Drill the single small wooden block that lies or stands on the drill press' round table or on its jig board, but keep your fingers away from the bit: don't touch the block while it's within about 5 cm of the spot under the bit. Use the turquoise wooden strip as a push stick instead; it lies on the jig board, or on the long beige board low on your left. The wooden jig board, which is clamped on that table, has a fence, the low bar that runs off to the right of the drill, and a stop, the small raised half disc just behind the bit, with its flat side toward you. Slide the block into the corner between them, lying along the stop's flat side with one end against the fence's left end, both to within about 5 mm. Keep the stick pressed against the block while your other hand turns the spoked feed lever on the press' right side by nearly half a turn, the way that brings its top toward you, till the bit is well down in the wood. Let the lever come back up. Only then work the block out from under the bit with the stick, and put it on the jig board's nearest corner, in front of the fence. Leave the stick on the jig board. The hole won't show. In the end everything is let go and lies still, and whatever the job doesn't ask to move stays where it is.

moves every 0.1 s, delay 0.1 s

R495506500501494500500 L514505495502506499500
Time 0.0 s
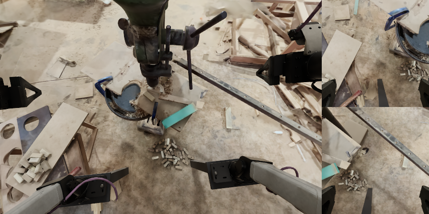C569 R583578307496588548599498513090 L407581290495588547600501508090

R491512500502487499500 L527509490504512498500
R488515500502484499500 L533509488505514498500
R485512500504481499500 L537504489509517497495
R483510501506479500500 L539503492511518496495
R483509501506480500500 L537505494510517496500
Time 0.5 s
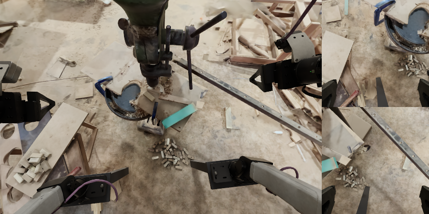C569 R581584307491589546597497526090 L416586284503588548600499495087

R482510501507479500495 L539504495510518495500
R481511502507477500495 L541503496511518495500
R482510502506479500500 L538503497511517495500
R480510502506478500500 L540501497512517495495
R479511502507476501500 L541500499514516494495
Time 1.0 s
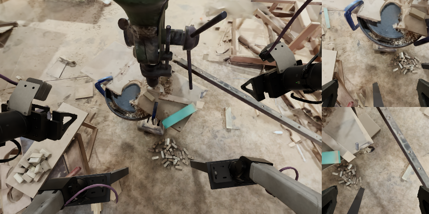C569 R576591306481587545588495547085 L431591279518584552596497472084

R480510500506478501500 L538499500512514494500
R480510500506478501500 L537500497511513493500
R480509500507478501500 L537501496510513493500
R480510500506479501500 L537504493508514494500
R479511499506478501494 L538503492509514494495
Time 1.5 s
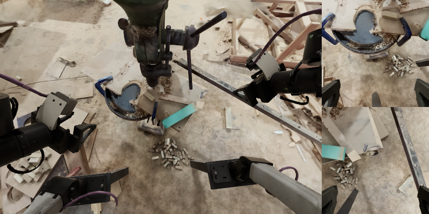C569 R572597307472586543576492564085 L444594276532578554588497453081

R479511499506477501494 L539503493509514494495
R480512499505478501500 L536502495509512494500
R480513499504477501500 L537500497510512493500
R479516499504477501500 L539497498512512492500
R480516499503478502500 L538496499512511492500
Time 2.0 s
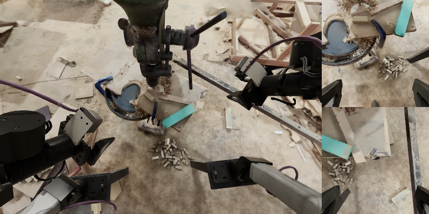C569 R567603307463584539557487581080 L460600269548573549573497432076

R479516497503478502500 L539497497511512492495
R479515498504478502500 L540498496510512491495
R479515497503478502500 L538499495510512492500
R480516497503478502495 L538502493508513493500
R479517497503477502495 L538504491507513494500
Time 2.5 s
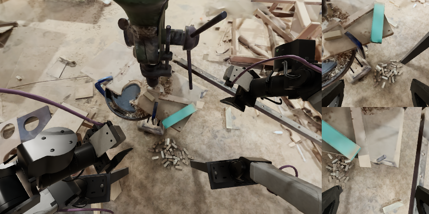C569 R562610307456584532536484592078 L475604263562567542556500417072

R480516495502479502500 L536505491506513494500
R478518495502476502500 L525500496506508494500
R477520495503474502500 L515492503505503494500
R475524494503471502500 L509489505505501494500
R475525492503470502500 L507488505505500495500
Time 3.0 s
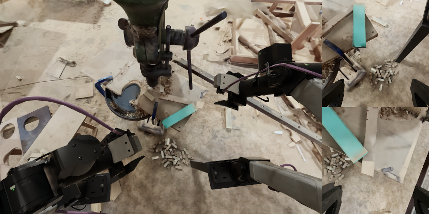C569 R557617307450584522510480598075 L483610259567566534545500411072

R475524493503470502495 L506490504504500496500
R475524493503470502494 L505491504503500496500
R475524492503470502495 L504492503503500497500
R476522492503471502500 L503494502502500497500
R482513493502478503500 L501496501
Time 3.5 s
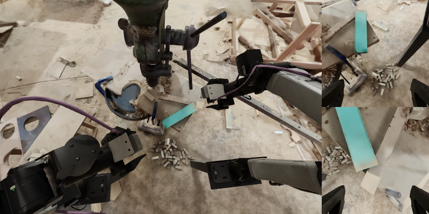C569 R549628307446584506475477594069 L485608260569563536546501411072

R485510494500484503500 L501498500
R487507495499489503500
R487508495497491503500 L499502499
R488507494496493503500 L499503499
R490506494495494503500 L499503499
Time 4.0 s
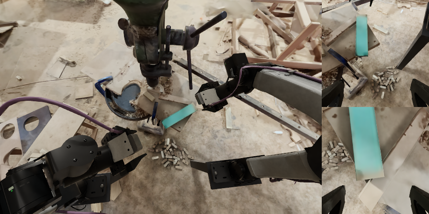C569 R546634306447585498459476588068 L485606260570561537546502411072

R490504494495495503500 L499502499
R490504494495495503500
R489504493495495503500
R490503493495496503500
R492500494496497503500
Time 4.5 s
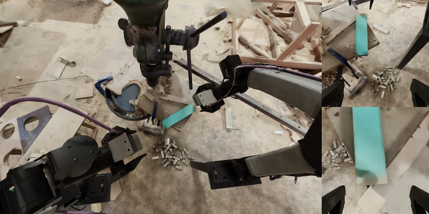C569 R544638306447585493455479587068 L485607260570561537546502411072

R493498494497498503500
R494497495497498503500
R494497494497498503500
R494497494496498503500
R495497493496499503500
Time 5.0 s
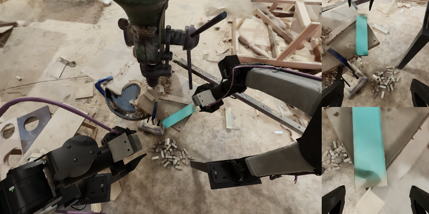C569 R544638306447584493454478586068 L485607260570561537546502411072

R496498494496499502500
R498499495497500501500
R499500497
hold
hold
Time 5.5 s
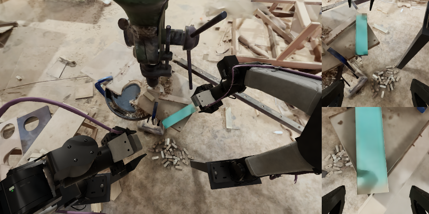C569 R542638305445583490454480586068 L485607260570561537546502411072

hold
hold
R497508499498499499500
R495515498497498499500
R493519497496497499500
R494517499497497500500
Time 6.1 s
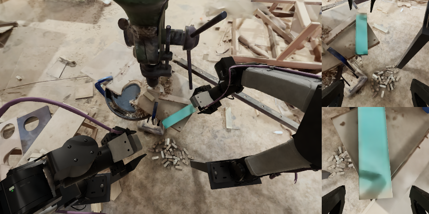C569 R541640303446583485452484586068 L485607260570561537546502411072

R496511501
R496508503500499500500
R496507503500499500500
R495508503500498500500
R496509502499498500500
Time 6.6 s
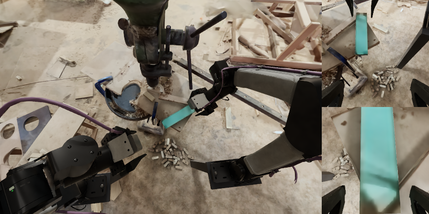C569 R540645302447582480450488586068 L485607260570561537546502411072

R497509502
R497507502500499500500
R498504502500499500482
R499502502501499500482
R499501502501500500491
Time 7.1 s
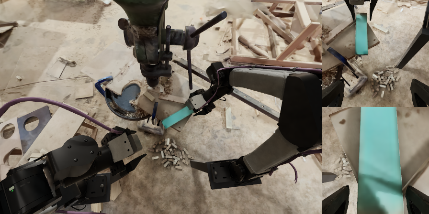C569 R539648302447582477449491585060 L485607260570561537546502411072

hold
hold
hold
R500500501501500500483
R501500500500500500483
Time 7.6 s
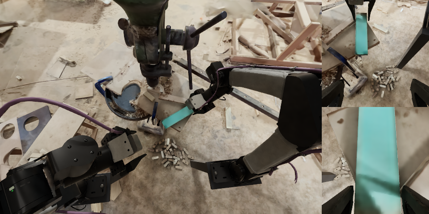C569 R538648303447582478448490585051 L485607260570561537546502411072

R501500499500500500490
R501500499500500500490
R501500499500500500490
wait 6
R504488500504502501490 L511508507503500495500
R506476501507503503490 L522516513507500490500
R506470502508504503490 L526518515508499489500
R503468504508504504490 L525522514507499490500
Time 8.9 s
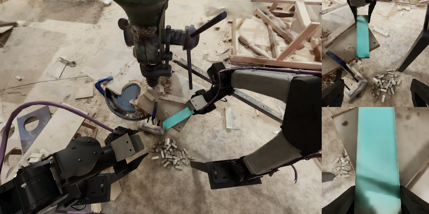C569 R539645302446582481449487585044 L487611261572558538545503411072

R499473499504504505490 L523519514506498490500
R497477492500504506490 L521523513506498490500
R497481492499504506490 L517515511505498492500
R489486483493503508490 L512502509504498492500
R481491473488502510490 L509488508504498492500
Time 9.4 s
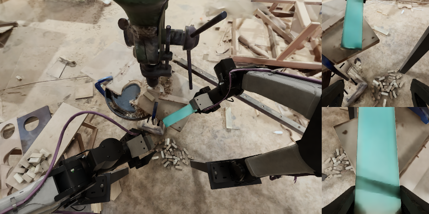C569 R539638301442581488452479585044 L493626263573557539545504411072

R481494474487502509490 L506488506503499493500
R477495471486501510490 L503495504502499496500
R477494473487501510490 L501497503501499497500
R477495473487501510490 L501499502
R483494483491501508490
